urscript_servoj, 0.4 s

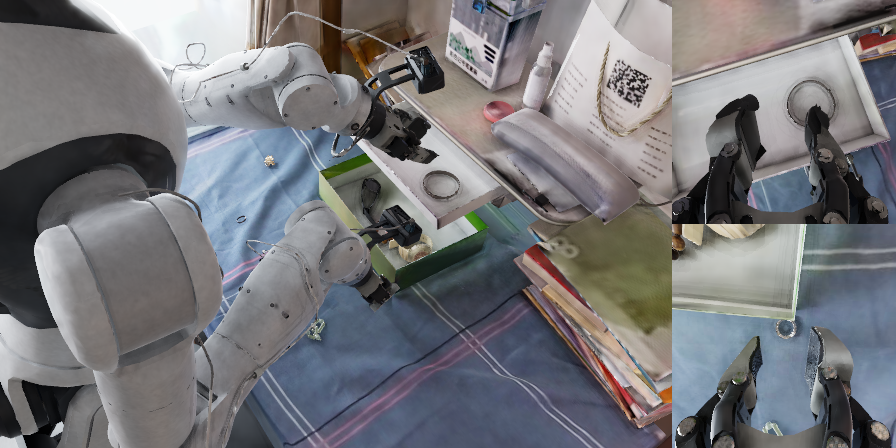R joints -90 -86 68 -107 -94 21 70, 378 -123 35, 48 2 -88, 3 -100 0, 39. L joints 47 -89 -38 -101 83 38 -75, 487 -66 271, 74 -24 -63, -31 -95 0, 37. Camera -24 -572 920, 37 53 -77, 83 -56 1
servoj([-1.5649, -1.5069, 1.1880, -1.8638, -1.6412, 0.3688, 1.2300]) # right
rq_move(171) # right
servoj([0.8276, -1.5527, -0.6666, -1.7687, 1.4497, 0.6643, -1.3176]) # left
rq_move(177) # left

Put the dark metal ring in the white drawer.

servoj([-1.4942, -1.5321, 1.2042, -1.7406, -1.6265, 0.3638, 1.2421]) # right
rq_move(173) # right
servoj([0.9372, -1.3994, -0.7136, -1.9986, 1.4613, 0.6386, -1.3744]) # left
rq_move(174) # left
